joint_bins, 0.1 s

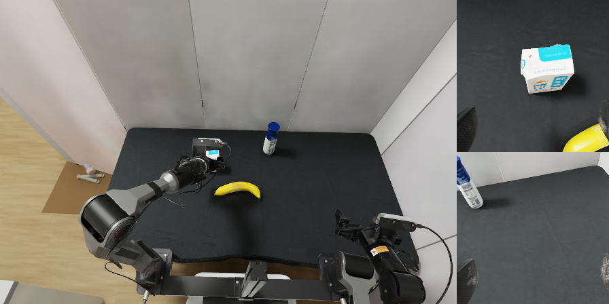R joints -9 1 -28 5 62 0, 115 -311 246, 85 -3 -52, -9 -99 -9, 100. L joints -38 86 -50 45 32 -69, 340 160 167, 63 -1 -78, -2 -100 -1, 100. Camera -139 47 940, 56 2 -83, 3 -100 -1

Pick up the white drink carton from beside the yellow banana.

128 128 128 128 128 128 255 127 131 126 131 129 124 255
